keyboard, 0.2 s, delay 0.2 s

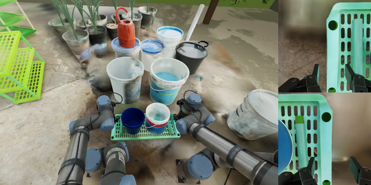R 347 863 433, -1 100 3, 100 0 6, 59. L -193 862 405, 0 100 3, 100 0 5, 45. Camera 976, 2 77 64, 100 -3 0

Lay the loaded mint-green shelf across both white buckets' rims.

R> a3 f10 w4 x15 L> d1 f11 w4 x1
